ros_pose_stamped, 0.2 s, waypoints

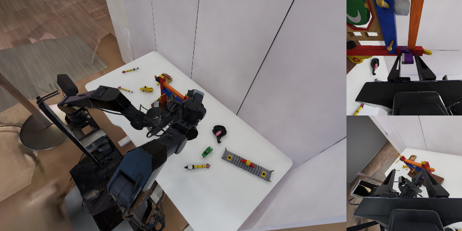R 359 -127 331, 53 81 -24, 64 -58 -51, 70. L 410 -96 209, 100 3 0, 0 2 100, 38. Camera 30 -471 900, 37 43 -82, 76 -65 0
right_pose: {position: {x: 0.3593, y: -0.1274, z: 0.3305}, orientation: {x: -0.771, y: -0.168, z: -0.440, w: 0.429}}
right_gripper: {position: 0.0697}
left_pose: {position: {x: 0.4098, y: -0.0956, z: 0.2093}, orientation: {x: 0.488, y: 0.513, z: 0.501, w: 0.497}}
left_gripper: {position: 0.0377}

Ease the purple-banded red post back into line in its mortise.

right_pose: {position: {x: 0.3594, y: -0.1274, z: 0.3306}, orientation: {x: -0.771, y: -0.168, z: -0.440, w: 0.429}}
right_gripper: {position: 0.0702}
left_pose: {position: {x: 0.4096, y: -0.0955, z: 0.2086}, orientation: {x: 0.489, y: 0.513, z: 0.502, w: 0.495}}
left_gripper: {position: 0.0394}
